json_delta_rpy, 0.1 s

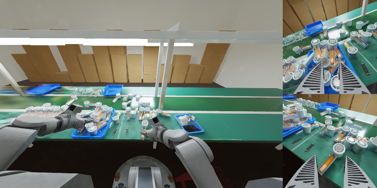R 290 -7 106, 67 35 -65, 50 -86 5, 86. L 319 410 178, 77 -4 -64, -25 -94 -25, 49. Base. Camera -116 26 638, 87 1 -50, 2 -100 1

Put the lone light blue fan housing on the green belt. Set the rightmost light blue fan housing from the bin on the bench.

{"base": {"forward": 4.9, "left": -1.3, "turn_left": 0.0}}
